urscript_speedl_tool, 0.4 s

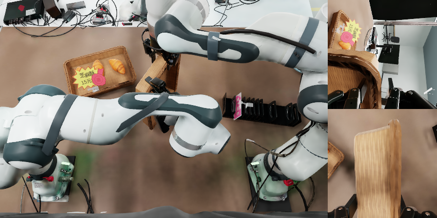R -11 669 522, 0 100 0, 88 0 -48, 66. L -53 651 418, -66 19 73, -17 -98 10, 40. Camera 1075, 0 90 43, 100 0 0

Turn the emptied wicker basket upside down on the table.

speedl(in_tool([0.000, 0.000, 0.000, 0.00, 0.00, 0.00]), a=5) # right
rq_move(179) # right
speedl(in_tool([0.024, 0.054, -0.091, 0.09, 0.00, -0.01]), a=5) # left
rq_move(23) # left
